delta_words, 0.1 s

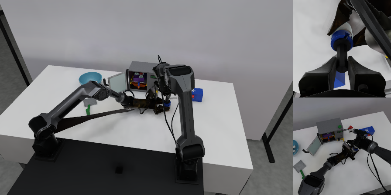R 115 774 926, 23 94 27, -75 -1 66, 18. L 114 855 927, 97 22 14, -15 0 99, 50. Camera 888, 0 65 76, 100 0 0

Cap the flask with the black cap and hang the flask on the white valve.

R right 2 near 3 cw 5 close 18 L right 1 near 3 ccw 9 close 41
